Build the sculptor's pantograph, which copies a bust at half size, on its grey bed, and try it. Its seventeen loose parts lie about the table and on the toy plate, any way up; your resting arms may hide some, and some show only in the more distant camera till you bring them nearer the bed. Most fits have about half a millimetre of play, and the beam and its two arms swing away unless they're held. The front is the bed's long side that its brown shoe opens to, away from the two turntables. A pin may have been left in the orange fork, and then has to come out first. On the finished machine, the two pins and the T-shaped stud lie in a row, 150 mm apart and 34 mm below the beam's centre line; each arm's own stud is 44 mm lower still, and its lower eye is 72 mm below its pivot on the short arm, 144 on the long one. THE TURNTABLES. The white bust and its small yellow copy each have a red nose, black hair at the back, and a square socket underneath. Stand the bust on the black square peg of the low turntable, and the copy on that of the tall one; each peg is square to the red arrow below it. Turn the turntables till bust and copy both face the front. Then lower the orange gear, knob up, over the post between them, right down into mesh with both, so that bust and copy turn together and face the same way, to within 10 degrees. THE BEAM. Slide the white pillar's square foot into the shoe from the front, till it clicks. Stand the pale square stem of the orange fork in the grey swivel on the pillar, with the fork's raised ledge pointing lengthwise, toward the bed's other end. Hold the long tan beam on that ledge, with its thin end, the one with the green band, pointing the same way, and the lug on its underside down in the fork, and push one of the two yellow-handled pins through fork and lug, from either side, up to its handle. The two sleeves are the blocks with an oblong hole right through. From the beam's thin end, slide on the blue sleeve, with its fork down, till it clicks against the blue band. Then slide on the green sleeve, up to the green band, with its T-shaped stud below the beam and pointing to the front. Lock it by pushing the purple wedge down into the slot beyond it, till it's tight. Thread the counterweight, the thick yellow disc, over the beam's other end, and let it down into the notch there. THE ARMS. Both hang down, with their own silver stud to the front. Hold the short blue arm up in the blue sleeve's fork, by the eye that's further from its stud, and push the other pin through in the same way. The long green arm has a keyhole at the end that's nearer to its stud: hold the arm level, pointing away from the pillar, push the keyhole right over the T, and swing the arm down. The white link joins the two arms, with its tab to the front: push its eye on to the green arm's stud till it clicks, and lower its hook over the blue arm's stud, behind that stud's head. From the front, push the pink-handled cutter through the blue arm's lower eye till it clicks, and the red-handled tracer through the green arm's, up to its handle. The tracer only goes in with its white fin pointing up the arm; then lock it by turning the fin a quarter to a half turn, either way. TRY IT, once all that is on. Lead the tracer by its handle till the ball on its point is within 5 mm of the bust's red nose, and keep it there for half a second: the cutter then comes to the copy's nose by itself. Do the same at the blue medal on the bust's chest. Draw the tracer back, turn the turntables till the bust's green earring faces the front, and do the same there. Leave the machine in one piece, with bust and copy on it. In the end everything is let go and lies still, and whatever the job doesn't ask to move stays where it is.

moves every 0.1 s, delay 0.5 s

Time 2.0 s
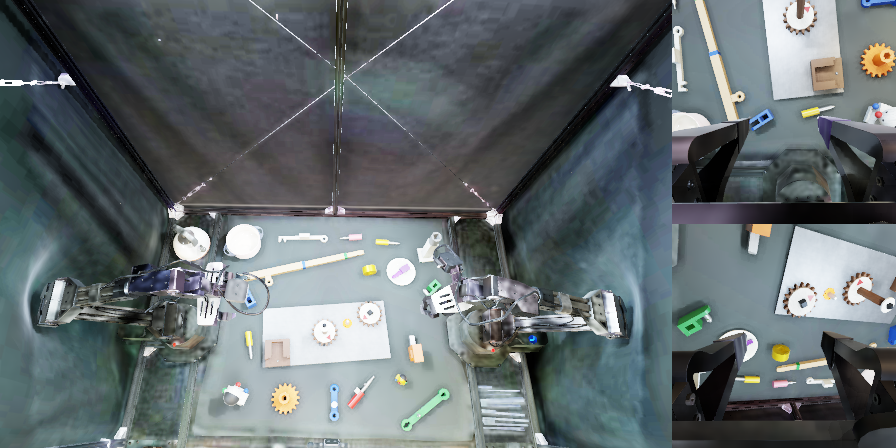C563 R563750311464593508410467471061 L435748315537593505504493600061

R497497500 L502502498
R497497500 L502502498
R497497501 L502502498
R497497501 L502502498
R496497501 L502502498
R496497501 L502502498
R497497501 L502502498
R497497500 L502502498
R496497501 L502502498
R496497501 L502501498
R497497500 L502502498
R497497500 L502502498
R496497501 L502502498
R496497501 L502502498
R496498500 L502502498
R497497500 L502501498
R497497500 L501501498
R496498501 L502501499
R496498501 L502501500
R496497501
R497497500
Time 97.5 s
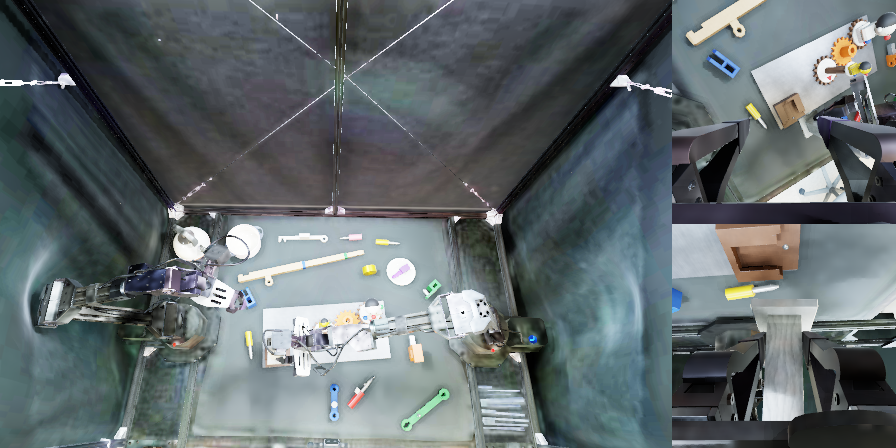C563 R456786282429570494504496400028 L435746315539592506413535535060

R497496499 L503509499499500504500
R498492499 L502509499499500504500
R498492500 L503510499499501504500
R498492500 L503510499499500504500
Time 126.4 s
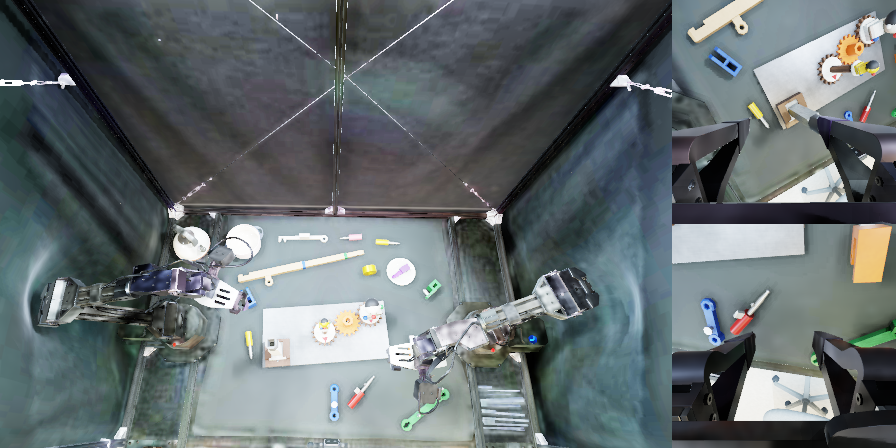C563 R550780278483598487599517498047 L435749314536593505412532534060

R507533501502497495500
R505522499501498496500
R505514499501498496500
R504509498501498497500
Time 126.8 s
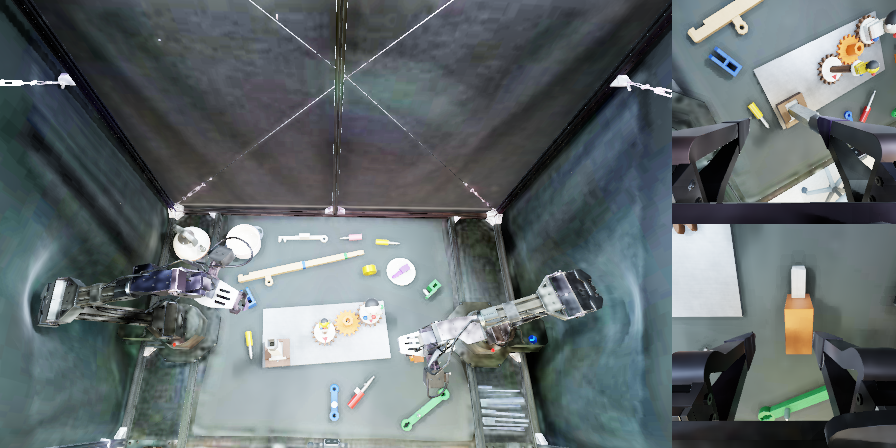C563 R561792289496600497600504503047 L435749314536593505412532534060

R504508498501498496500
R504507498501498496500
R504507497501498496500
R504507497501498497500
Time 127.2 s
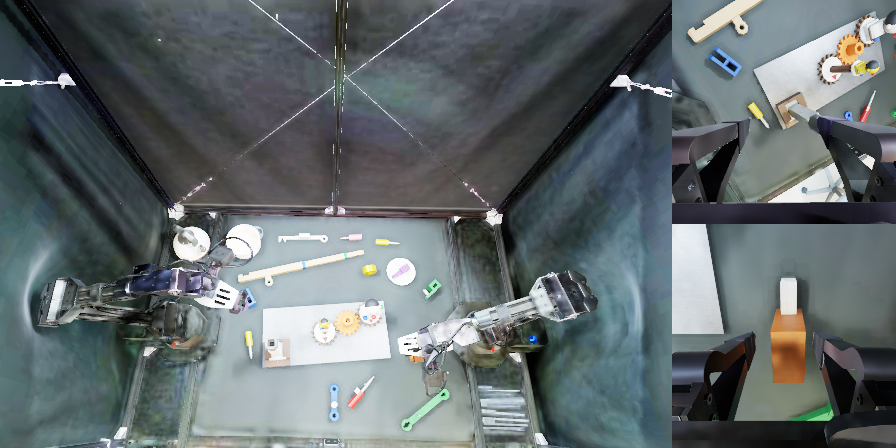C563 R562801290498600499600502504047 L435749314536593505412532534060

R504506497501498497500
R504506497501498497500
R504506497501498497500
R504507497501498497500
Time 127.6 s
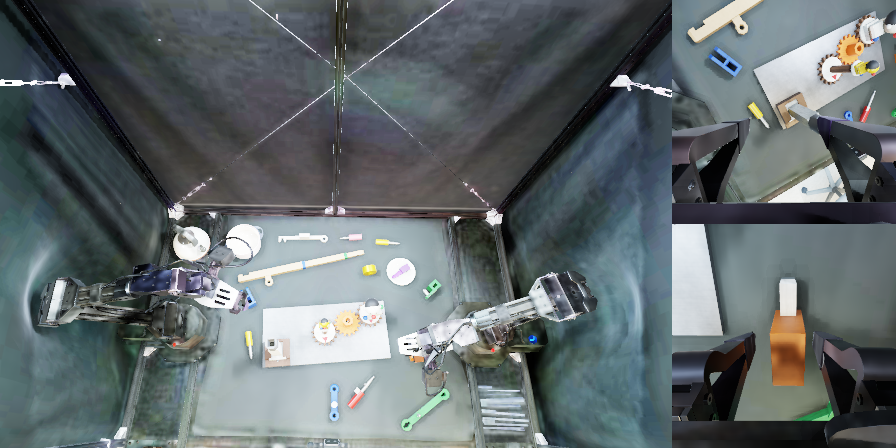C563 R562801290498600499600502504047 L435749314536593505412532534060

R504506497501498497500
R505506497500499496500
R504506497501498497500
R504506497501498497500
R504506497501498497500
R504506497500498496500
R505507497500498496500
R505507497501499496500
R504506497501499497500
R504506497501498497500
R504506497501498497500
R504506497500498497500
R504506497501498497500
R505507497501498496500
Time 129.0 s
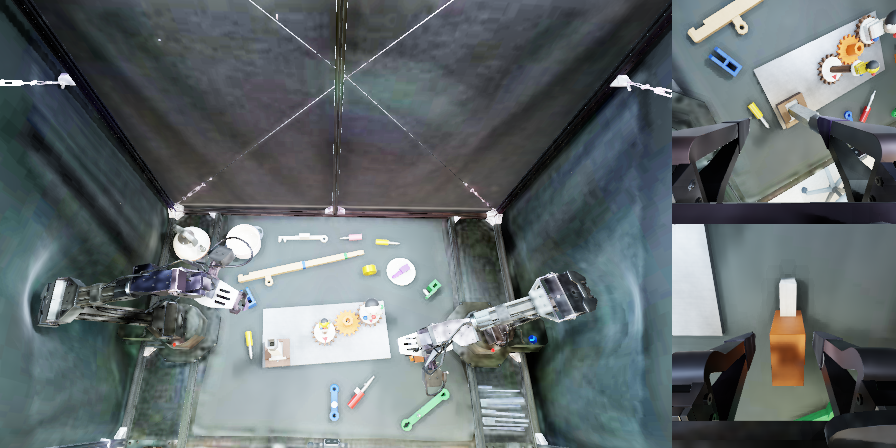C563 R563801290498600499600502504047 L435749314536593505412532534060

R505513494501497496500
R507521493501496494500
R508525492501496494500
R508524493501497495500
R507521494501497496500
R507516495501497496500
R506514495501497496500
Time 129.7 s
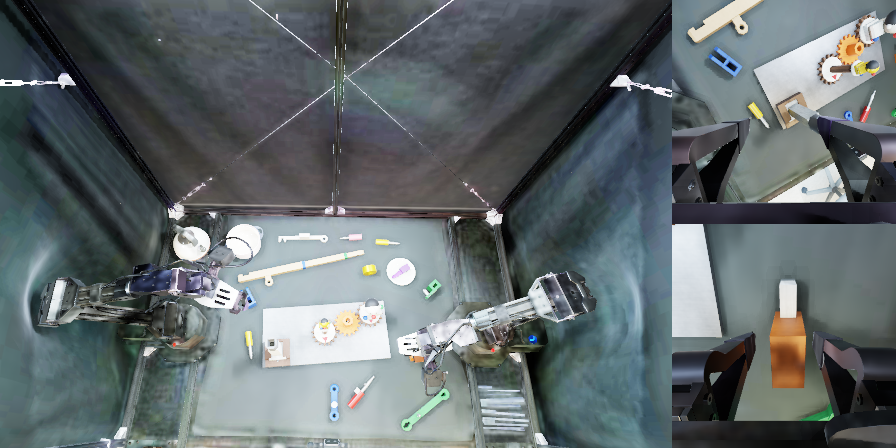C563 R563802290499600499600501505047 L435749314536593505412532534060

R506514496501498496500
R506515496500498497500
R507516496501497496500
R507514496501497496500
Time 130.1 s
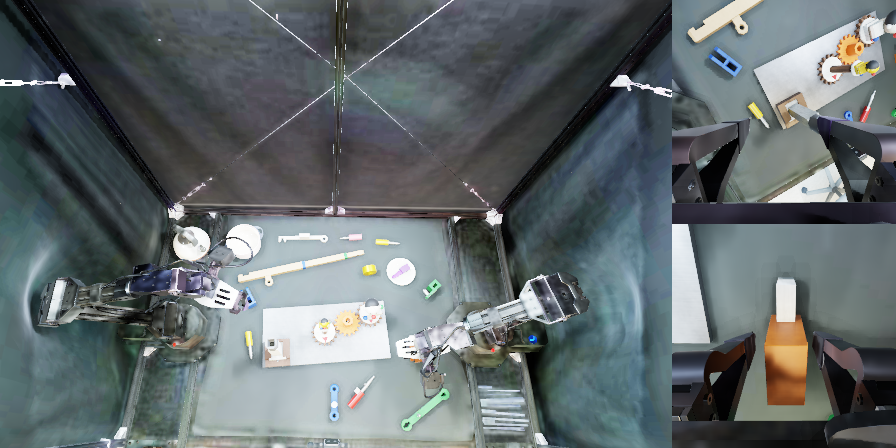C563 R563808289500600499600500506047 L435749314536593505412532534060

R506509497501498497500
R506505498501498497500
R506505497501498497500
R507505497501498497500
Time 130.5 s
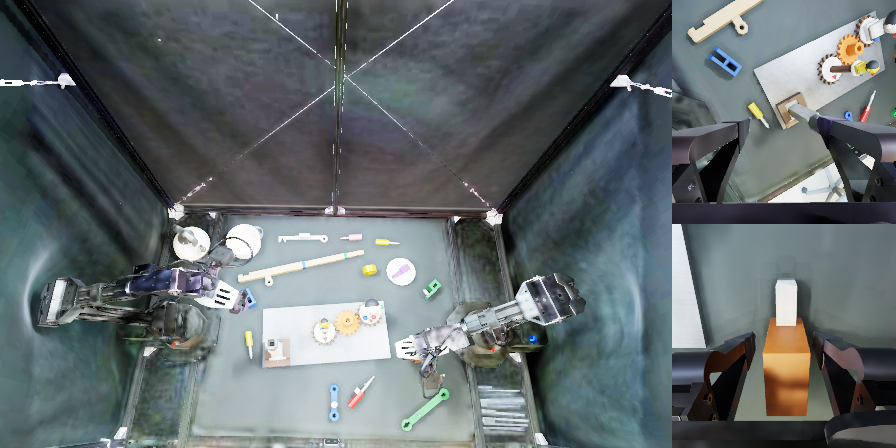C563 R563811289500600499600500506047 L435749314536593505412532534060

R506505497500498497500
R506505497501498497500
R506505497501498497500
R506505497501498497500
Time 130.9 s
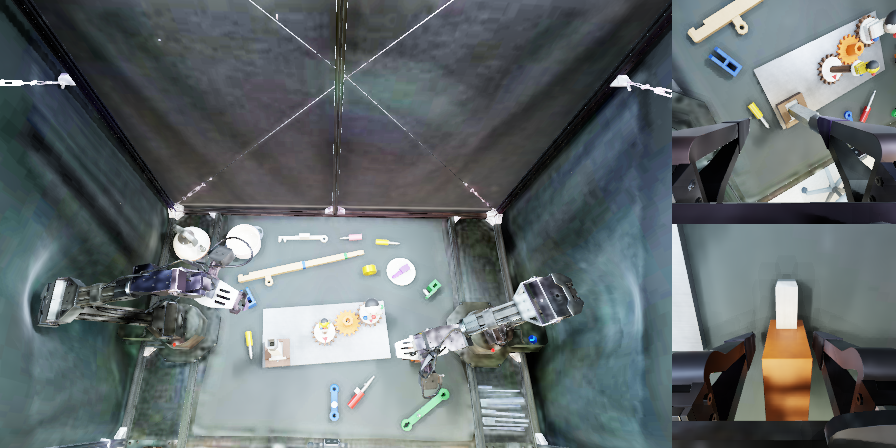C563 R563812289501600499600499506047 L435749314536593505412532534060

R506505497501498497500
R506506497501498497500
R505505497501498497500
R505505497501498497500
R505505497500498497500
R505505496500498497500
R505505497501498497500
R506506497501498497500
R505505497501498497500
R505505497501498497500
R505505497501498497500
R505505497501498497500
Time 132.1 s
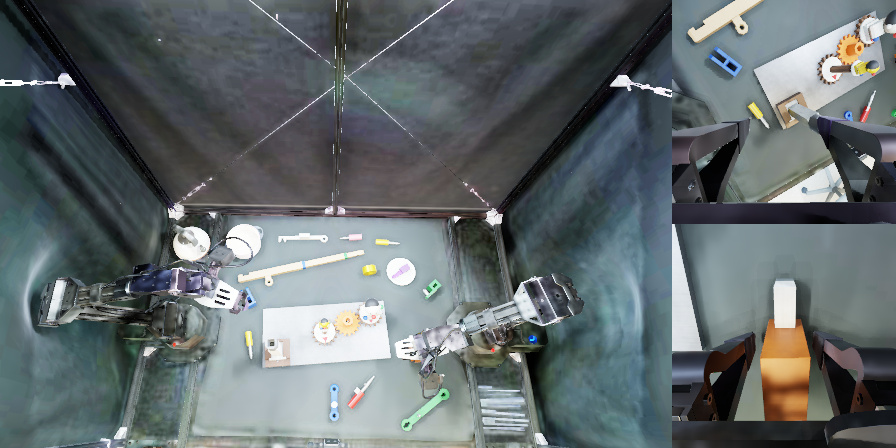C563 R563811289501600499600499505047 L435749314536593505412532534060

R505505497500498497500
R505505497500498498500
R505505497500498497500
R505505497501498497500
R505506497501498497500
R505505497501498497500
R505506497501498497500
R506508497501497497500
R506511497501497497500
R508513496501497496500
R508512496501497496500
R507509497501497496500
R508508497501497496460
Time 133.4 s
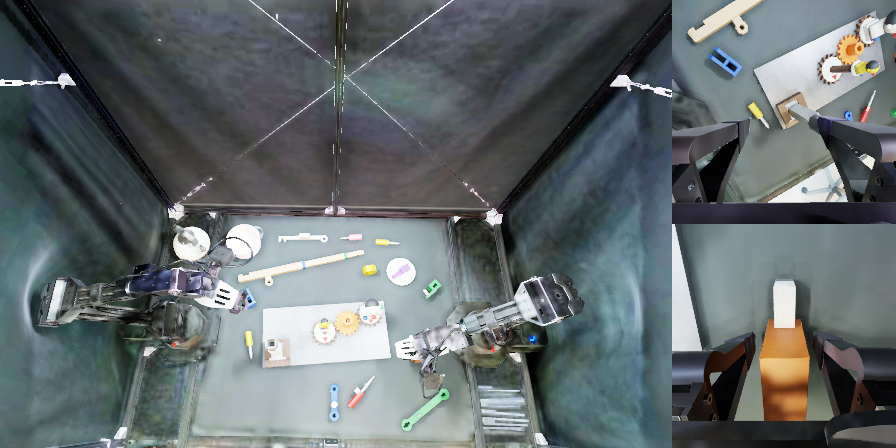C563 R563811289500600499600500506047 L435749314536593505412532534060

R507507496501497496460
R507507496501497496467
R507507496501497496473
R508507496501497496473
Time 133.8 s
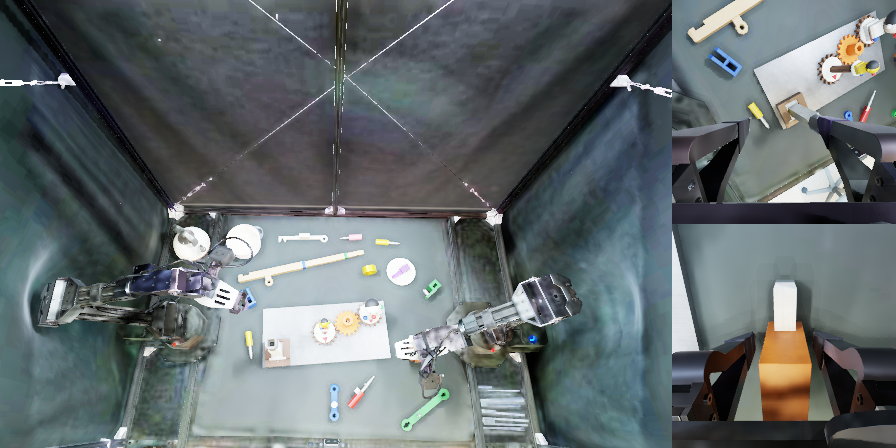C563 R563813289501600499600500506047 L435749314536593505412532534060

R507507496501497496473
R507505497501497497490
R506504497501498497490
R506504497501498497490
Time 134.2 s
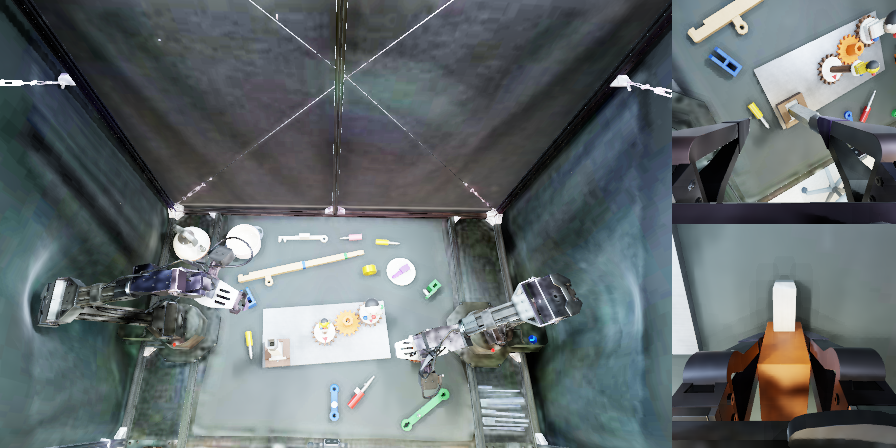C563 R563813289501600499600499506028 L435749314536593505412532534060

R506505497501498497490
R505505497501498497490
R506505497501497497490
R505504496500498497490
R505505497500498497490
R505505497501498497490
R504504497501497498490
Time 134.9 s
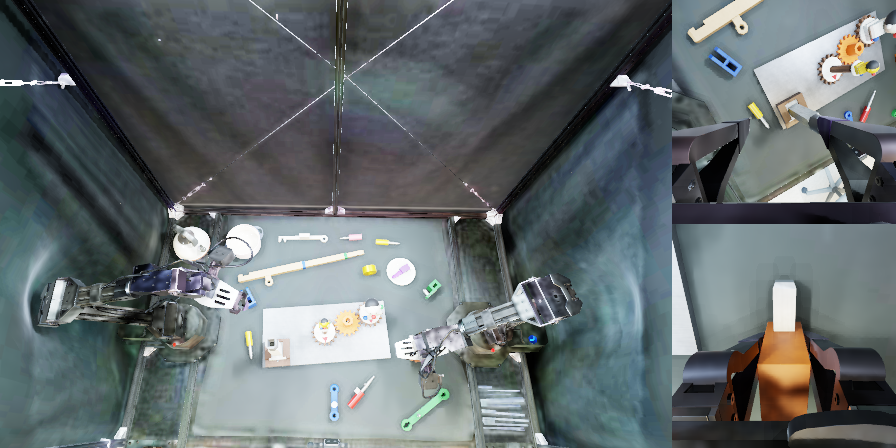C563 R564813289501600499600499505028 L435749314536593505412532534060

R505505497501498497490
R505505496501498497490
R505505497500498498490
R505505497500497498490
R505505497501498497490
R505505497501498497490
R505505497501498497490
R505505497501498497490
R505505497501498497490
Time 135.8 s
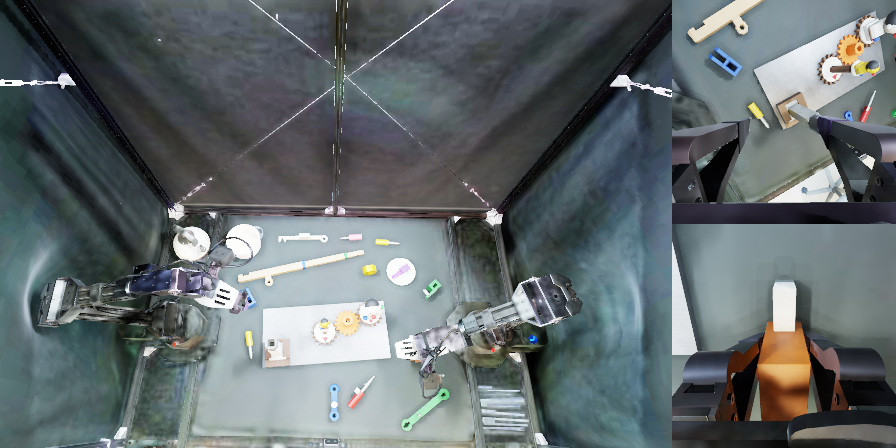C563 R564813289501600499600499506028 L435749315536593505412532534060

R504505497501498497490
R505505497501498497490
R504505497501498497490
R504505497501498497490
R505505496501498497490
R504505496500498497490
R504505496500497497490
R505505497501498497490
R504505497501498497490
R504505496501498497490
R504493497501498497490
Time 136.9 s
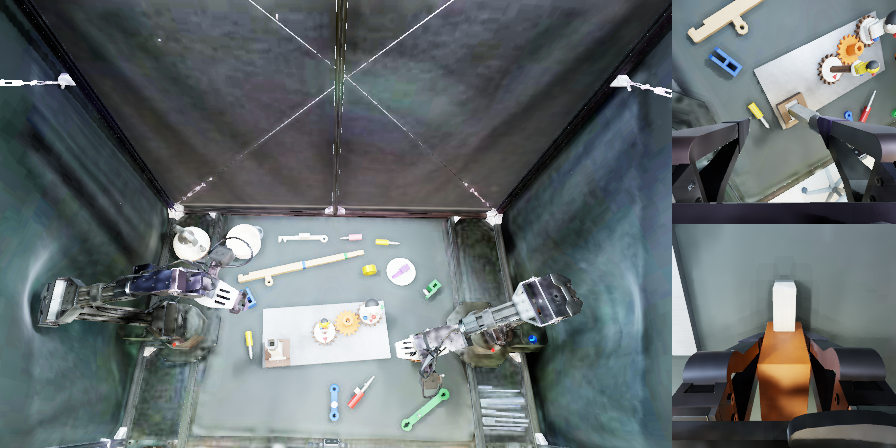C563 R564813289501600499600499505028 L435749315536593505412532534060

R504482497501498497490
R499469496500499499490
R495463494500499500490
R473463491498507507490
R454466487496513514490
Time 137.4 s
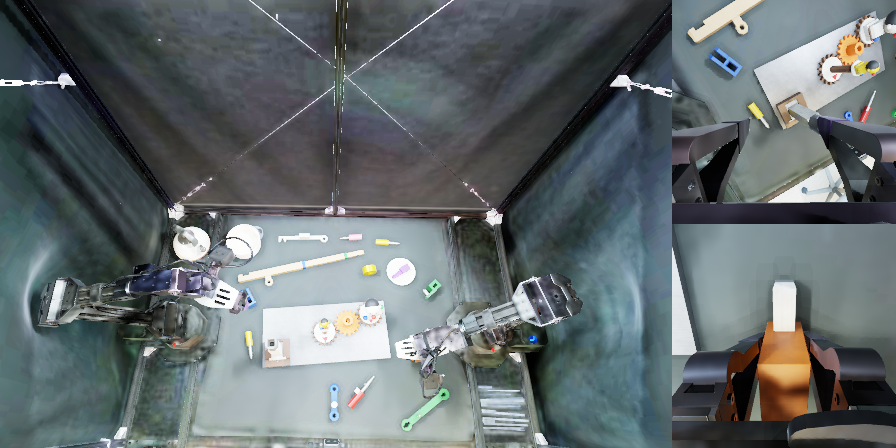C563 R564813289501600499600499505028 L435749315536593505412532534060

R436470485493518519490
R428473485492520521490
R424475486490522522490
R423477485488521522490
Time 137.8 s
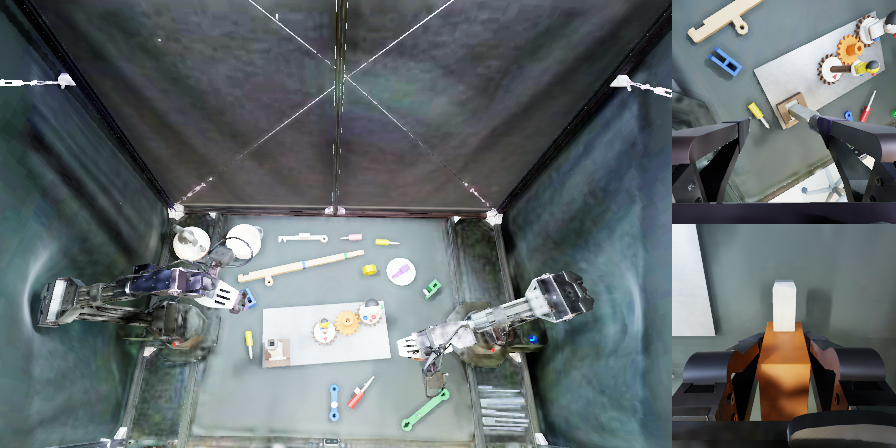C563 R561799289498600499600502502028 L435749315536593505412532534060

R422476487486521522490
R422475488485521522490
R423473489483520522490
R423470489482519523490
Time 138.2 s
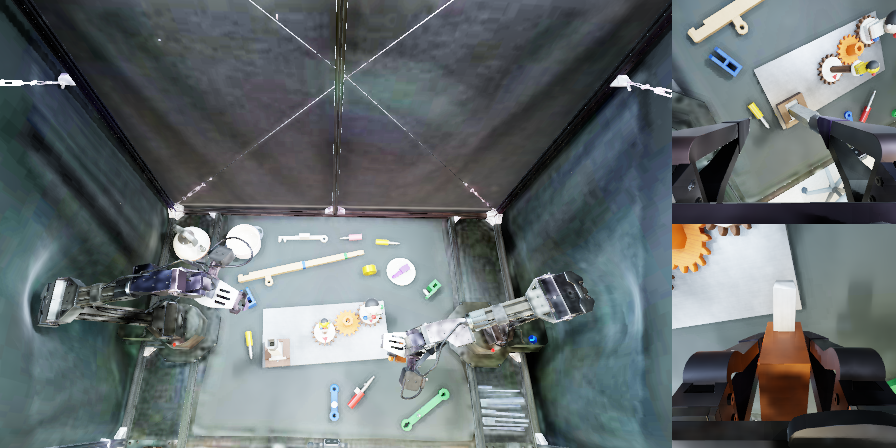C563 R537788285471595493593527474028 L435749315536593505412532534060

R424467491480519524490
R425465492478518525490
R427463495476517526490
R428460496474516527490
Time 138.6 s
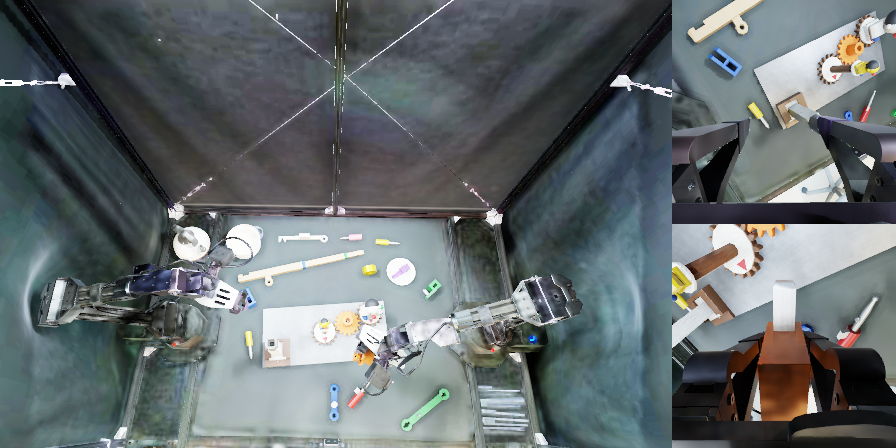C563 R510777282443581489571542444028 L435749314536593505412532534060

R430458498471514530490
R431457501470513532490
R442468504469511529490
R452478506470508527490
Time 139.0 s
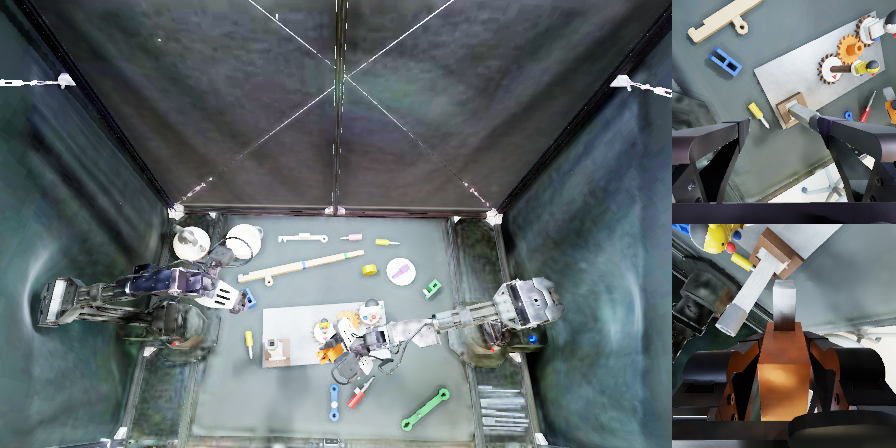C563 R488766282421560488544541421028 L435749314536593505412532534060

R470501503481504518490
R483519500491501511490
R492524496497499505490
R497525494
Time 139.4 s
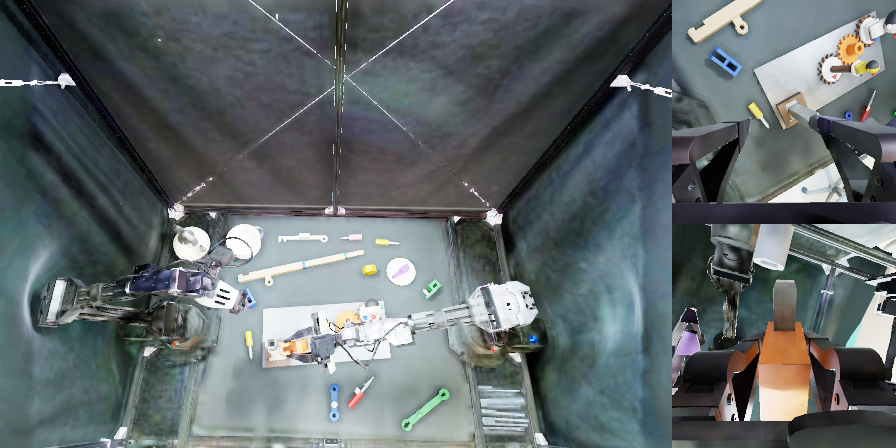C563 R462749285403520489514515402028 L435749314536593505412532534060

R499517493
R499511492
R500507491
R500507491
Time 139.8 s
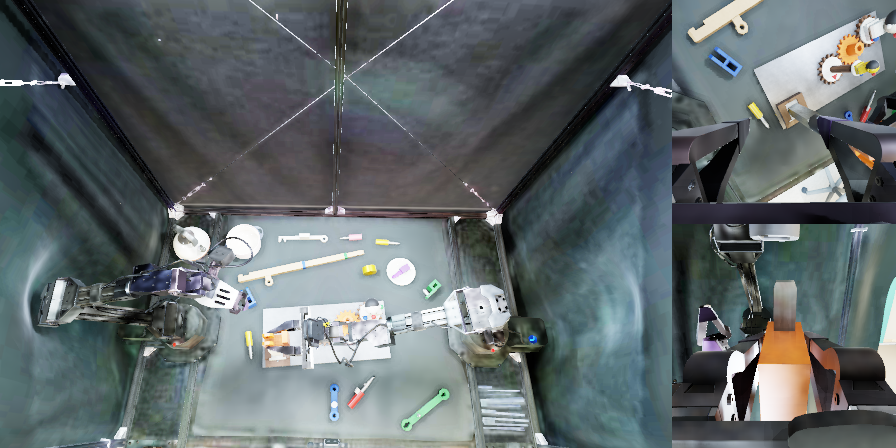C563 R454751289400501492508500400028 L435749314536593505412532534060

R500505491
R499506491
R499506491
R499504492
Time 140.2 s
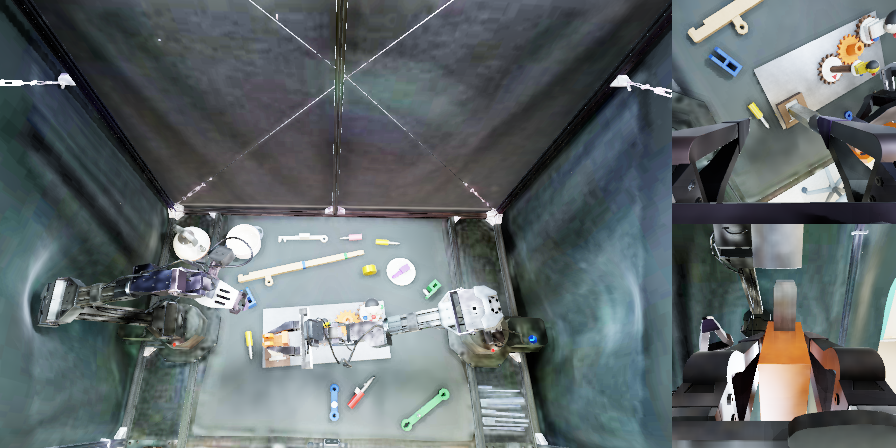C563 R454754289400500492508500400028 L435749314536593505412532534060

R500503492
R500502491
R499503491
R500504491
R500503492
